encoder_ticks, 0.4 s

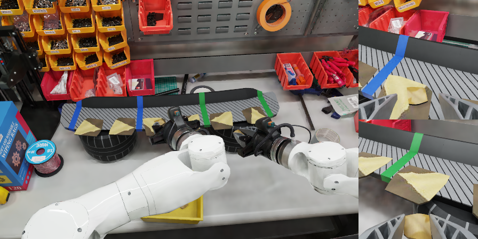R joints 5 -30 -3 -132 112 19 -50, 496 -38 167, 80 38 -47, 43 -90 1, 24. L joints -8 -40 2 -122 -124 2 88, 554 184 195, 85 23 -47, 27 -96 1, 39. Camera -2 226 849, 65 -10 -76, -15 -99 0
2103,1707,2014,542,3324,2259,1477,24,1955,1591,2070,658,641,2068,3052,39

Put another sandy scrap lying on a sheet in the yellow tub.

2027,1546,1966,504,3243,2171,1389,13,1916,1587,2113,662,629,2049,3043,40
